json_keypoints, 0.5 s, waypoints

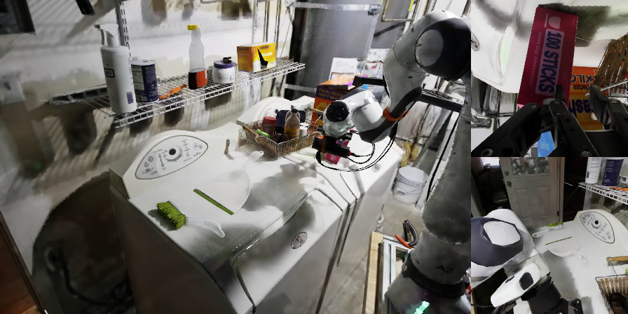R 339 -527 150, 3 -79 -62, 100 0 6, 29. Camera 255 665 673, 36 -79 -50, -90 -43 4
{"arm": {"points": [335.4, -432.7, 224.5, 315.0, -527.0, 149.0, 364.0, -527.1, 151.9]}}

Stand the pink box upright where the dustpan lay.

{"arm": {"points": [287.8, -450.7, 262.8, 246.5, -535.5, 172.0, 348.7, -543.9, 193.8]}}
